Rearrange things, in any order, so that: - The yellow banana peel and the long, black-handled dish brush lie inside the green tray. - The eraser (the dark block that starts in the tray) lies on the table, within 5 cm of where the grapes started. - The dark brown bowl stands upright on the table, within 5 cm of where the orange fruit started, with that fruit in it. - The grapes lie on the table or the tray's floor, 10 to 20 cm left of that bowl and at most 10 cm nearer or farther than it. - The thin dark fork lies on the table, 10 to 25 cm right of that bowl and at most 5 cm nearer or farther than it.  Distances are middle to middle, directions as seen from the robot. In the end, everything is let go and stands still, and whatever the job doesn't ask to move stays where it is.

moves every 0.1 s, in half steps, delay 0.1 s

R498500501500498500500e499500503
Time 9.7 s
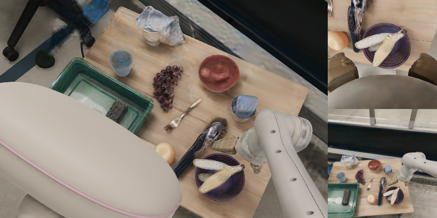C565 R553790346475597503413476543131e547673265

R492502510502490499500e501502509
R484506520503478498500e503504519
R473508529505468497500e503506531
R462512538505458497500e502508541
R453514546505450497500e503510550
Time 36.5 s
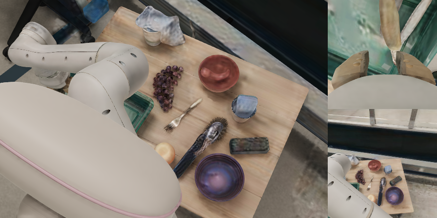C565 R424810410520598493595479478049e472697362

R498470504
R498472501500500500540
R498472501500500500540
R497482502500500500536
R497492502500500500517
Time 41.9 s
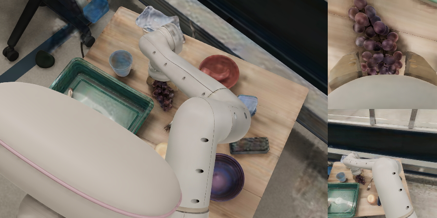C565 R501827427500600500597500474078e531718347

R499502498499500498460
R499500498500500500460
R499500498500500500460
R499500498500500500460
R499494498
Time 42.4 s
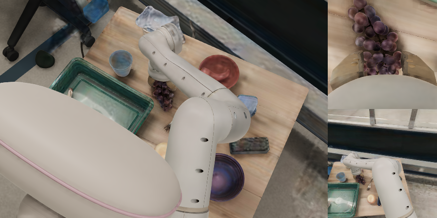C565 R501827427500600500597500474068e531718347

R499488498
R500478500
R501470502
R500466504
R502466503
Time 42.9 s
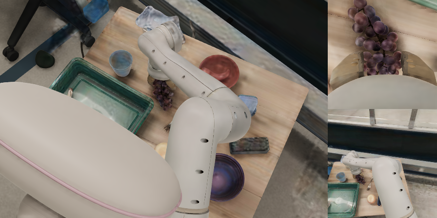C565 R501824427500600499597500474068e531716347

R500466504
R500466504
R502466503
R502466503
R502466503
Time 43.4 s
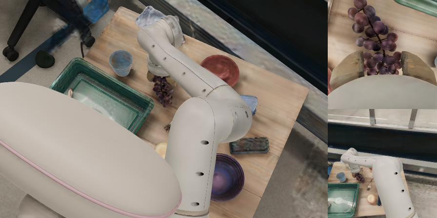C565 R501817427500600499597500474068e530712345

R500466504
R500466504
R500466504e490472495
R500466504e490470495
R503464505
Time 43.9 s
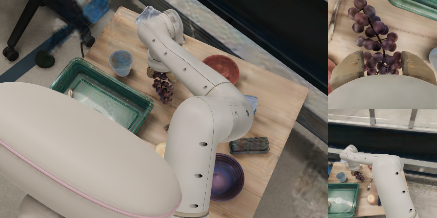C565 R501810427500600499597500474068e530708344

R499478503
R499490503
R499494503
R499494503
R501496502
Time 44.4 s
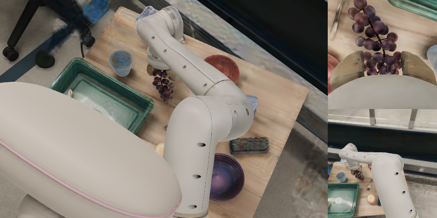C565 R501807427500600500597500474068e529706343

hold
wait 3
R491498496e497496499
R467498485500504500490e493488497
R436498469501508502490e489476493
R408496452501510502490e485466491
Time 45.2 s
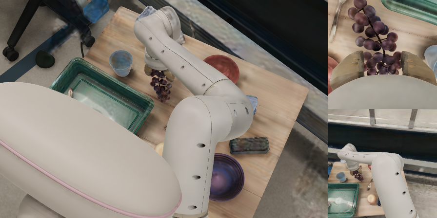C565 R497806425500600500596500471068e528704342

R396494433501512502490e480458487
R392494419499512503490e478452483
R399494408498514501490e477452482
R411498404499514498490e478454481
R426500405501512497490e478458481
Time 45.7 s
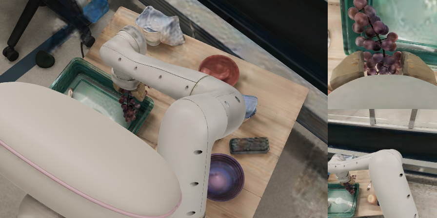C565 R472806406498600500590502457068e523693339

R444502415501510497490e483464480
R462502432499506498490e486472485
R478502457e492484491
R491500482e496494498
R497500495
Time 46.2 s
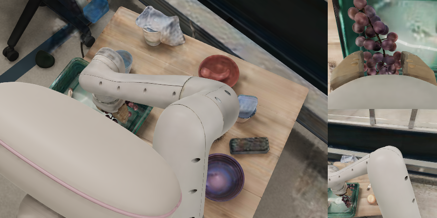C565 R461806389500600500587500451068e520686335

hold
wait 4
R500512500
R500524500
R502532499
R502534499
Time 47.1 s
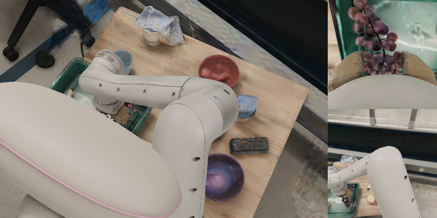C565 R461808389499600500587501451068e520687336

R502534499
R502532496
R503532498
R502532499
R502534499
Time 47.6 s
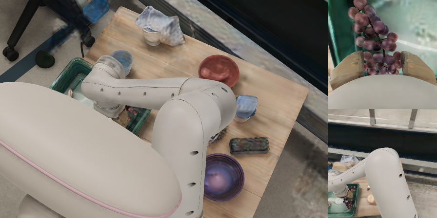C565 R461816389499600500587501451067e520691339

R502534499
R503534498
R502532496
R503526498
R502522499
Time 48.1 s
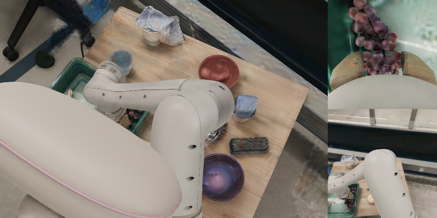C565 R461823389499600500587501451067e519694342

R502516499
R502512499
R502508499499502498516
R502506499499502498516
R502504499500500500513
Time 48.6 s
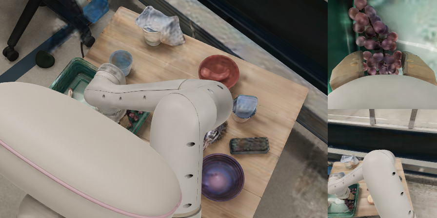C565 R460825389500600500587500451075e519696344

R504504500
R504504500
R502504499
hold
R503496501
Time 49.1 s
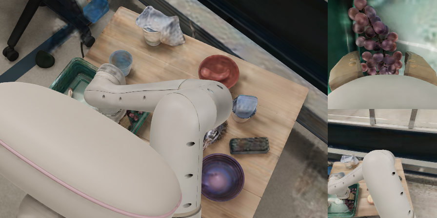C565 R461826389500600500587500451083e519696344

R503488501
R500478500
R499470503
R498468504
R498468504
R498468504500500500487
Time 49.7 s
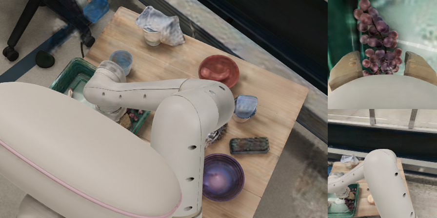C565 R461821389500600499587500450083e519693342

R499468503500500500487
R498468504503500501493
R498468504
R498468501
R498468501
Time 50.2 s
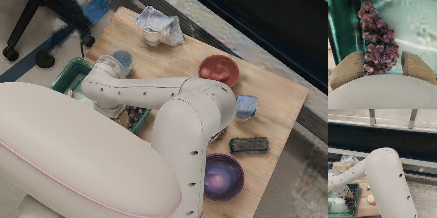C565 R461814389500600500587500450070e519690338

R498468504
R498468504
R498468504
R498466504
R498478501
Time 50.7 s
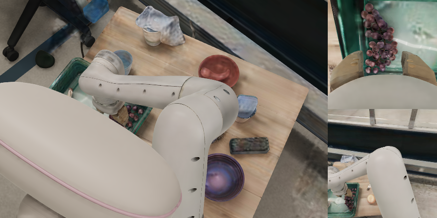C565 R461807389500600500587500450070e520686335

R498490501
R498496501
R498496501
R498496501
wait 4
R521500503e510502494
R577504506500506500500e541506472
R650512505500512500500e578512444
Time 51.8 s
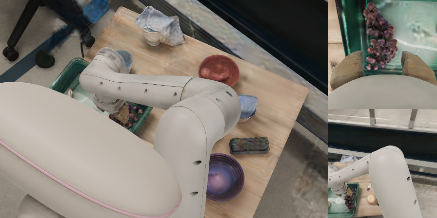C565 R464805389500600500587500451070e523686332

R710518493499516498500e604518413
R743522470499520498500e613520391
R746522447498522501500e606520376
R727522428498520501500e589520375
R679518427500516500500e566516395
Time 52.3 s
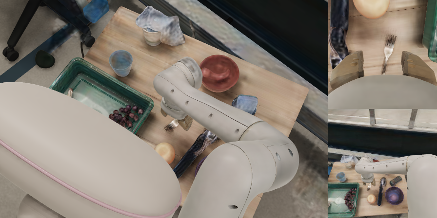C565 R518808383500600500581500441070e545689310

R609514448500512500500e539512431
R543508478498506501500e516508473
R508506495
R499504498
R499504498
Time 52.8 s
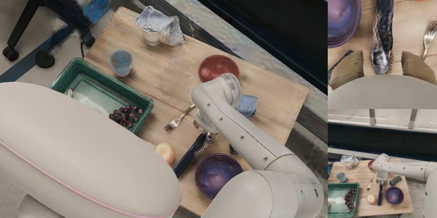C565 R537810375500600500577500436070e554691296

hold
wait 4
R498512501
R498522501
R499528498
R499528498
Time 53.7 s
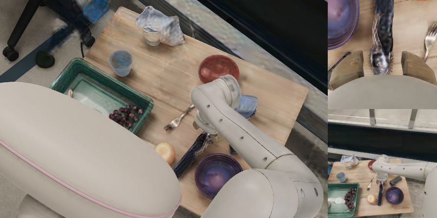C565 R537813375500600500577500436070e554693297

R500528500
R500528500
R499528498
R497528499
R497524499
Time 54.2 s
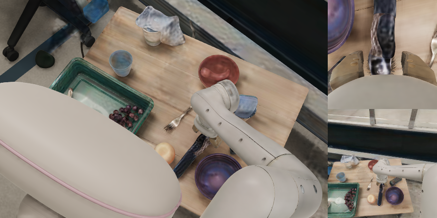C565 R537820375500600500577500436070e555696299

R499518498
R500510500500498500460
R500504500502500499460
R500500500502500499460
R500500500500500500460
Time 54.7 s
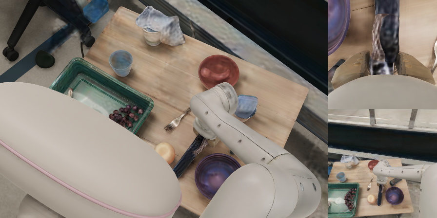C565 R537823375500600500577500436044e556698301

R500500500500500500460
R500500500500500500460
R500494500
R500488500
R500480500
R501472502
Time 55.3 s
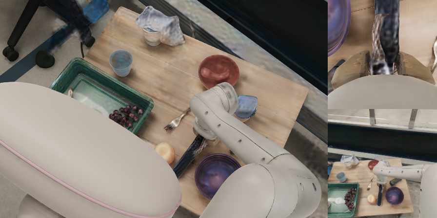C565 R537822374500600500577500436044e556697300

R502468503
R502468503
R502468503
R502470503
R503470505
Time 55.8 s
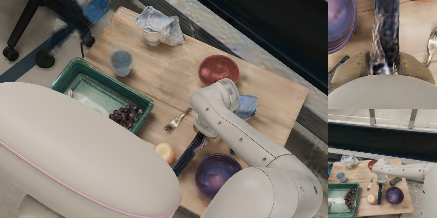C565 R537816374500600499577500436044e555694298

R503468505
R502468503
R502468503
R502468503
R500468504
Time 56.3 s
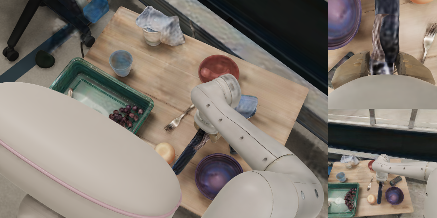C565 R537809374500600499577500436044e553691296

R500468504
R502468503
R502480503
R502490503
R502494503
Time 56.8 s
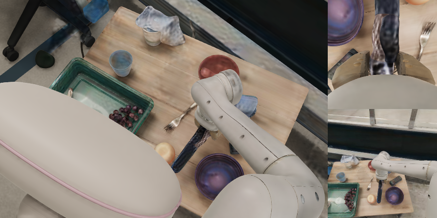C565 R537804374500600500577500436044e552688294

R502494503
R502494503
R501496502
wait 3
R488498510500496500490e496500512
R452496537500484500490e484502543
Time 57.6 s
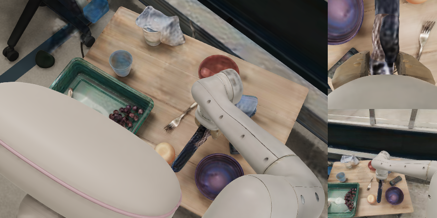C565 R537803375500600500577500436044e551688296

R403494571500470500490e467504582
R354494594500456500490e448506616
R311494602500448500490e425510637
R281494598500442500490e405510645
R261494582500438500490e386510642
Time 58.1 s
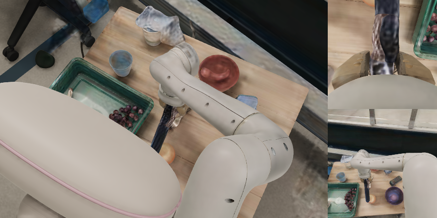C565 R504801394500600500594500465044e539689317

R258494558499440498490e376510630
R270496536499444498490e373510610
R296498517498452501490e385510587
R343500502498464501490e406508561
R406502498500478500490e441504535
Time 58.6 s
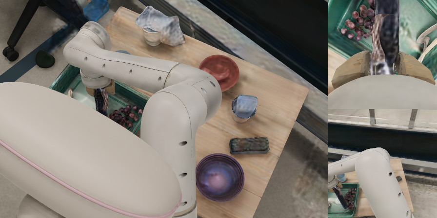C565 R449798405500600500599500513044e512691344

R463504497499492498490e475502513
R496504500
R501504502
R499504498
R499506498
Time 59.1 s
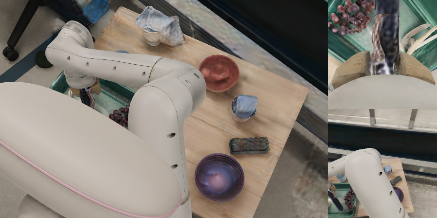C565 R441798405500600500598500519044e505691348

R499506498
R499504498
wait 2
R500514500
R500524500
R502530499
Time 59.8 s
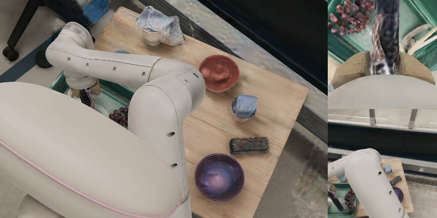C565 R441800405500600499598500519044e505692349

R500530500
R500530500
R500528500
R500528500
R500530500
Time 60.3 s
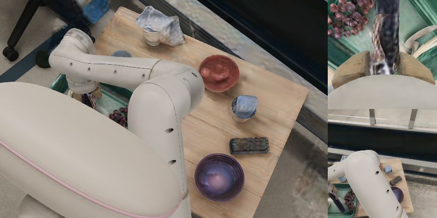C565 R441807405500600499598500519044e505695351

R502530499
R502528499
R500528500
R499530498
R499530498
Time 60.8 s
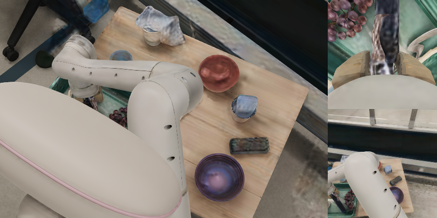C565 R441814405500600499598500519044e504699353

R500528500
R500522500
R500518500
R500512500
R500510500
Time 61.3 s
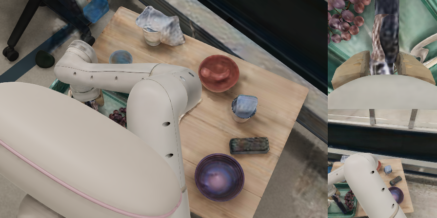C565 R441820405500600499598500519044e504702355

R500506500501500502516
R500502500500500500516
R503500501502500499513
hold
hold
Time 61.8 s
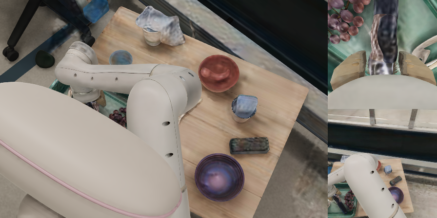C565 R441821405500600500598500520059e504702356

hold
hold
R498492501
R498486501
R500478500
R500474500
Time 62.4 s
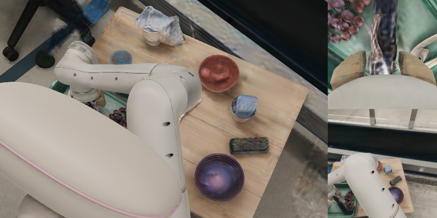C565 R441820405500600500598500520059e504701355

R501472502
R501472502
R501470502
R501470502
R501472502
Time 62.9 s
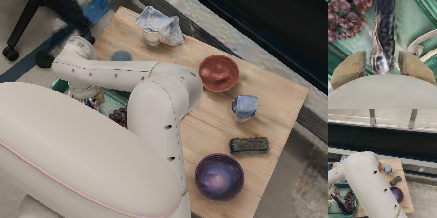C565 R441813405500600500598500519059e504698353

R501472502
R499472503500500500535
R499472503500500500535
R500472500500500500520
R500470500
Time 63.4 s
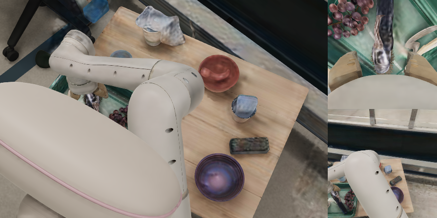C565 R441807405501600500598499519092e505695351

R499482503
R499492503
hold
hold
R519500493e514494489
R568500473501504502500e548480460
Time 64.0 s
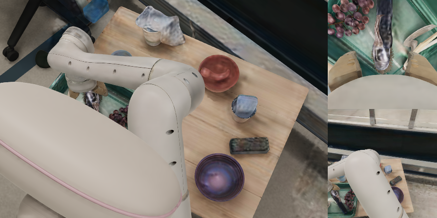C565 R441804405500600500598500519094e507692348

R630502444501510502500e587460421
R681506412503516501500e611446383
R702510382502518499500e612440356
R702514359499520498500e598442341
R675514354499520498500e576448346
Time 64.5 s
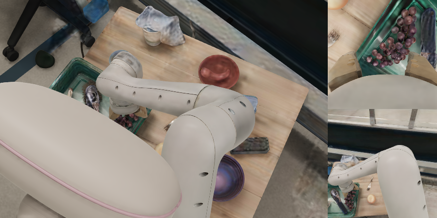C565 R478806384499600501600501509094e527683325

R637512369498518497500e548458370
R582508413498512497500e526474417
R533504463e509490466
R505500492
hold
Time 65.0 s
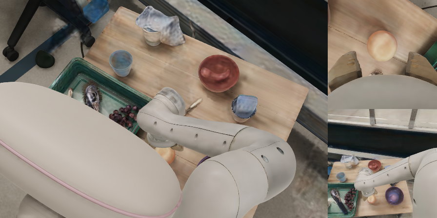C565 R502809362500600500600500498094e537675302

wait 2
R499510498
R500520500
R501526497
R501528497
R501528497
